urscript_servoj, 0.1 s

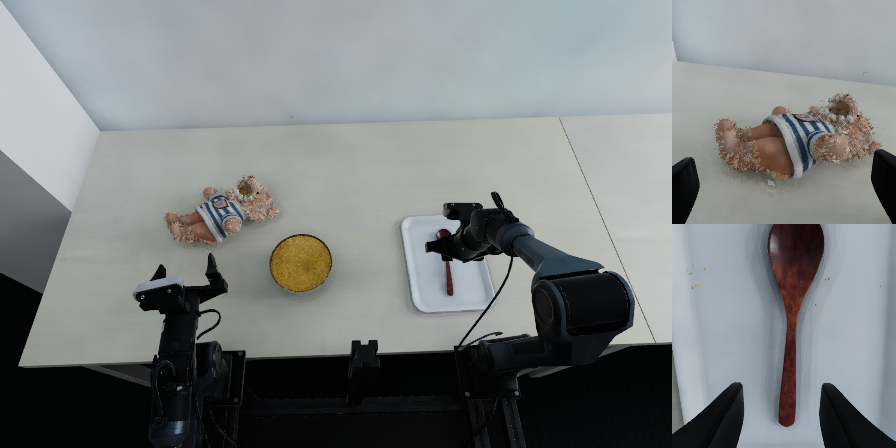R joints 10 83 -36 5 38 6, 240 -254 95, 16 1 -99, -2 -100 -1, 40. L joints 3 0 0 14 17 -20, 180 326 204, 97 16 -21, 18 -98 9, 100. Camera -143 22 931, 49 0 -87, -2 -100 -1
servoj([0.1667, 1.4451, -0.6330, 0.0945, 0.6690, 0.0961]) # right
rq_move(152) # right
servoj([0.0534, -0.0046, 0.0007, 0.2460, 0.3032, -0.3517]) # left
rq_move(0) # left

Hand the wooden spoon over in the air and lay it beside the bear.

servoj([0.1760, 1.4952, -0.6648, 0.0983, 0.6941, 0.1115]) # right
rq_move(153) # right
